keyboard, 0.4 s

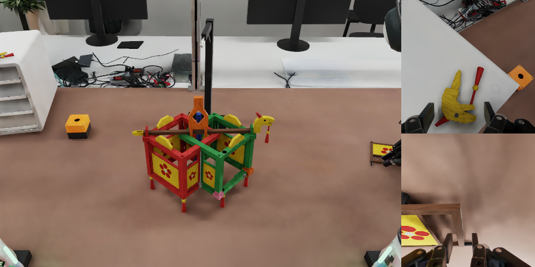R 660 794 936, -58 79 22, -36 0 -93, 27. L -735 491 1138, 29 85 43, 83 -1 -55, 67. Camera 817, 0 59 81, 100 -1 0

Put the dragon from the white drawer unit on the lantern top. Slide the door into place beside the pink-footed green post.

R> x1
